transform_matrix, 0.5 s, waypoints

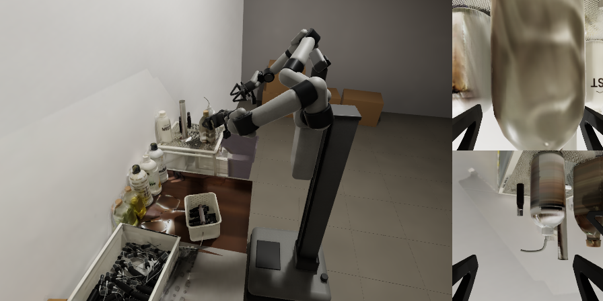R 366 -390 344, 81 24 -53, -29 96 -1, 89. L 471 -194 278, 75 -45 -49, 51 86 -1, 89. Camera 194 1086 982, 12 -82 -56, -99 -14 0
right matrix: -0.502 -0.290 0.815 0.366 -0.157 0.957 0.244 -0.390 -0.850 -0.006 -0.526 0.344; gripper: 0.089
left matrix: -0.422 0.508 0.751 0.471 0.242 0.861 -0.447 -0.194 -0.874 -0.006 -0.486 0.278; gripper: 0.089

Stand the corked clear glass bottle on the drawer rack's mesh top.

right matrix: -0.501 -0.289 0.815 0.366 -0.157 0.957 0.243 -0.390 -0.851 -0.006 -0.525 0.344; gripper: 0.090
left matrix: -0.425 0.496 0.757 0.405 0.244 0.868 -0.432 -0.153 -0.872 0.001 -0.490 0.335; gripper: 0.090
